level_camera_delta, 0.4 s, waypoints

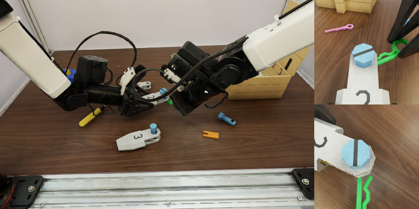R 54 391 447, -31 79 53, 77 -13 63, 21. L -43 398 474, 89 39 24, 25 1 -97, 49. Camera 454, -2 66 75, 100 3 0

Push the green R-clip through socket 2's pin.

R500500500500500500479 L505500494500503500456
